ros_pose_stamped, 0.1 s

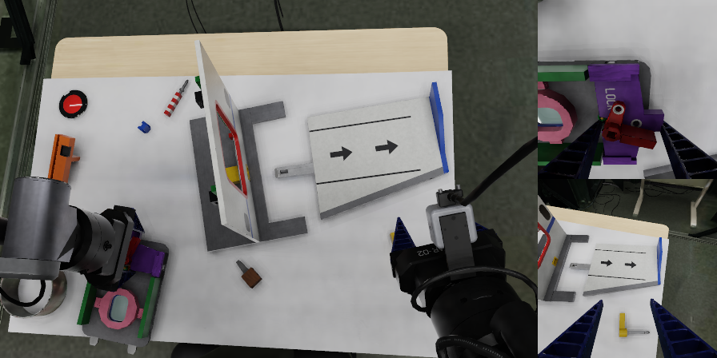R 244 -320 200, 72 19 -67, 25 -97 0, 60. L 199 148 26, -1 1 -100, 99 -14 -1, 71. Camera 155 -203 856, 21 13 -97, 3 -99 -13
right_pose: {position: {x: 0.2438, y: -0.3199, z: 0.1999}, orientation: {x: -0.906, y: -0.117, z: -0.404, w: 0.052}}
right_gripper: {position: 0.0601}
left_pose: {position: {x: 0.1995, y: 0.1476, z: 0.0261}, orientation: {x: -0.756, y: -0.654, z: 0.002, w: 0.007}}
left_gripper: {position: 0.0711}

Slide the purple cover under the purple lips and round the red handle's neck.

right_pose: {position: {x: 0.2438, y: -0.3201, z: 0.1998}, orientation: {x: -0.906, y: -0.116, z: -0.405, w: 0.053}}
right_gripper: {position: 0.0604}
left_pose: {position: {x: 0.2022, y: 0.1470, z: 0.0271}, orientation: {x: -0.756, y: -0.655, z: 0.000, w: 0.004}}
left_gripper: {position: 0.0298}
